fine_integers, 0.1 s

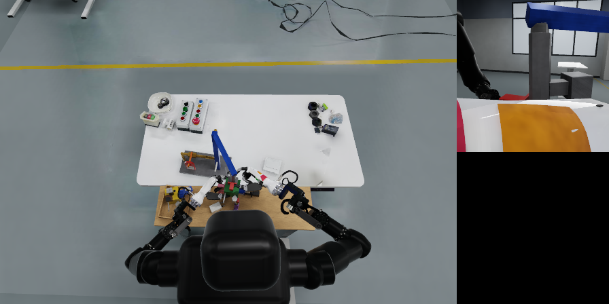R 322 -11 284, -18 98 12, 98 18 3, 30, tips -71 110 181, -80 170 200, -69 120 144, -87 119 134, -108 124 126. L 330 14 158, -17 -97 16, 98 -17 3, 63, tips -1 128 174, 1 211 182, 17 144 132, 32 153 122, 53 161 116. Camera -15 8 1237, 44 1 -90, 1 -100 -1
32249,-1122,28361,-9795,-12123,-11376,3048,-7066,11046,18117,-8006,16994,20046,-6910,11983,14448,-8703,11932,13401,-10791,12420,12645,33017,1408,15764,12209,9950,-13971,6340,-108,12833,17402,119,21135,18168,1659,14356,13167,3230,15269,12226,5316,16132,11613

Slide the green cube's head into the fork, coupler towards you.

32335,-1286,28359,-9742,-12130,-11322,3813,-7069,11043,18116,-8005,16982,20045,-6910,11983,14448,-8703,11932,13400,-10791,12420,12645,33019,1407,15764,12209,9950,-13971,4835,-113,12778,17411,117,21143,18166,1658,14356,13166,3230,15269,12226,5316,16132,11613
